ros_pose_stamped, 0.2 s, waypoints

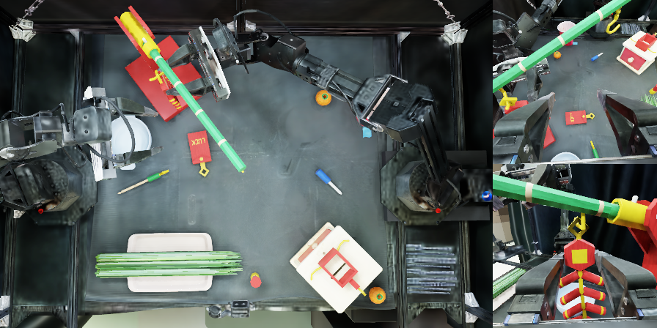R 209 149 268, -41 89 22, 91 42 -1, 38. L 94 155 342, 13 -86 -50, -99 -14 -1, 56. Camera -6 4 1005, 6 -2 -100, 0 -100 2
right_pose: {position: {x: 0.2086, y: 0.1485, z: 0.2677}, orientation: {x: -0.339, y: -0.524, z: -0.418, w: 0.660}}
right_gripper: {position: 0.0383}
left_pose: {position: {x: 0.0943, y: 0.1554, z: 0.3419}, orientation: {x: 0.653, y: -0.568, z: 0.380, w: 0.326}}
left_gripper: {position: 0.0559}

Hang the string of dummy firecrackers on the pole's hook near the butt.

right_pose: {position: {x: 0.2109, y: 0.1478, z: 0.2650}, orientation: {x: -0.345, y: -0.535, z: -0.412, w: 0.652}}
right_gripper: {position: 0.0000}
left_pose: {position: {x: 0.0943, y: 0.1556, z: 0.3418}, orientation: {x: 0.652, y: -0.569, z: 0.380, w: 0.326}}
left_gripper: {position: 0.0563}
